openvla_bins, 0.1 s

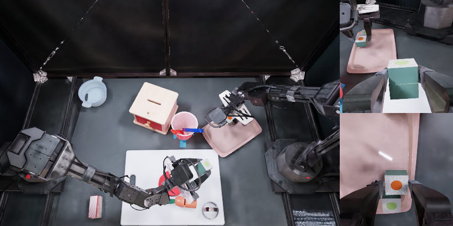R 247 19 995, 1 44 90, -54 -75 37, 36. L 111 179 804, 84 -32 44, 50 78 -38, 37. Camera 937, -2 -45 -89

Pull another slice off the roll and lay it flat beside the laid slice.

128 128 128 128 128 128 0 128 128 128 128 128 128 1
